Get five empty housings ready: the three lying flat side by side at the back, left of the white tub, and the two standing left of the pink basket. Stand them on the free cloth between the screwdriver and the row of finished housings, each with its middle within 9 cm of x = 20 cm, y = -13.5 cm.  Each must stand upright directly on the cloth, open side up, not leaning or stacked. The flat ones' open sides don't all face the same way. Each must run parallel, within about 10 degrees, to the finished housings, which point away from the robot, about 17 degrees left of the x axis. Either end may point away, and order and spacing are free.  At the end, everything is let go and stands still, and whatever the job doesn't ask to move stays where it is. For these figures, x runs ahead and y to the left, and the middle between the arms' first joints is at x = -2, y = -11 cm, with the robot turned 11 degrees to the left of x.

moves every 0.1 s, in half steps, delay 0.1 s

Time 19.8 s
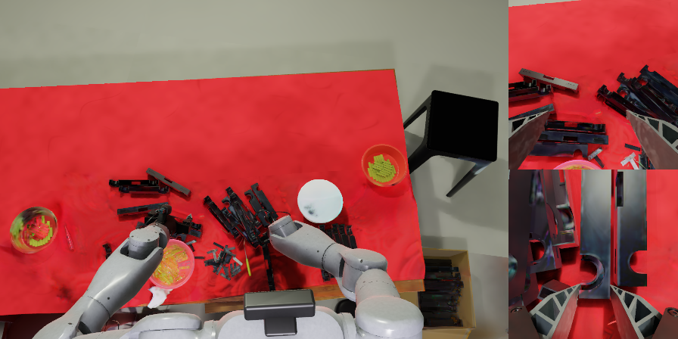C570 R512876323488597521586500551029e567761274 L434828329516580558598496479082e399732231

R509478495
R509474495
R509472495
R509472495
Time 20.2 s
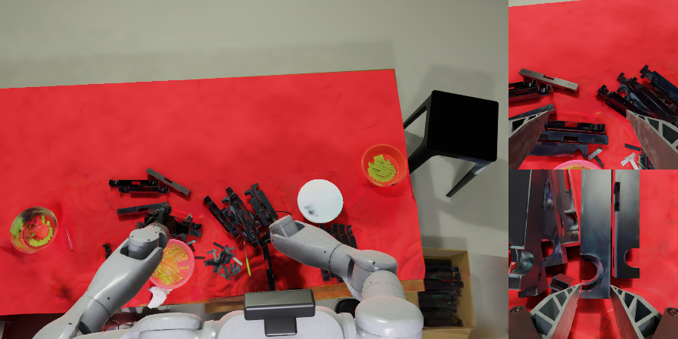C570 R513871322488597521586500551029e573761273 L434828329516580558598496479082e399732231

R509476495
R509474495
R509474495
R507476495
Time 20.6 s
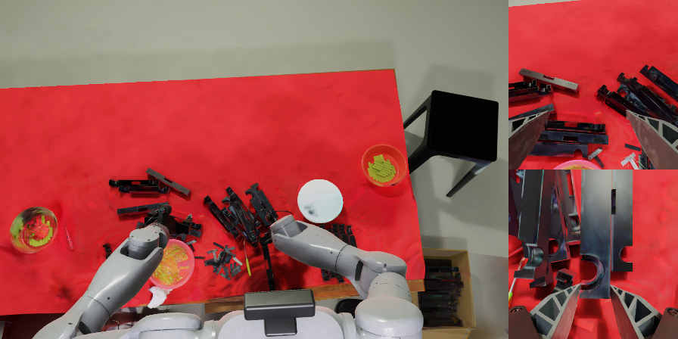C570 R514866321488597521586500551029e577760272 L434828329516580558598496479082e399732231

R507488497
R506498499
R506502501
R506500501
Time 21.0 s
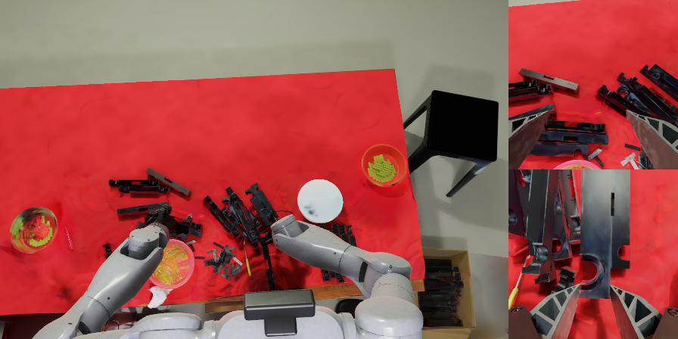C570 R514864321488597521586500551029e579760271 L434828329516580558598496479082e399732231

R504500501
R504500501
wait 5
R504504488500504500490e505502491
R515516458502510502490e519508467
R531528416501520504490e536514435
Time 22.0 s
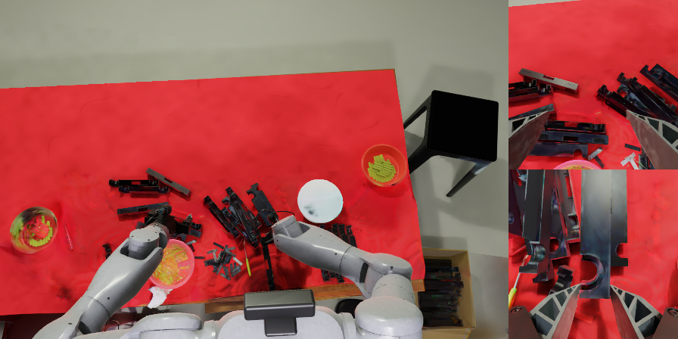C570 R515865319488597523588500547029e581761267 L434828329516580558598496479082e399732231

R553534377497528504490e550512409
R567530354496532501490e557504395
R576520350496534499490e559494394
R575508358496534497490e553486403
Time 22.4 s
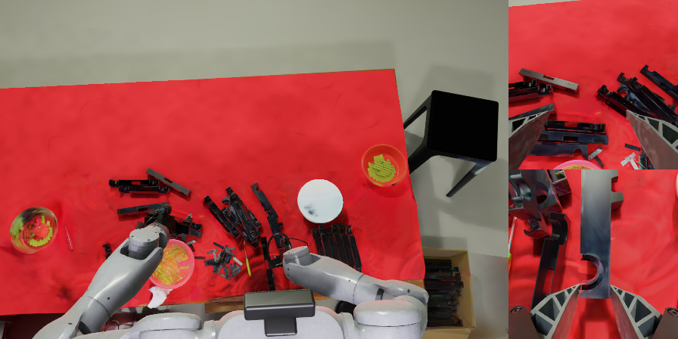C570 R527870295492596525596501527029e590762252 L434828329516580558598496479082e399732231

R565500382495528495490e542482422
R542498422494516497490e528486452
R517498466498506500490e513492480
R505500493
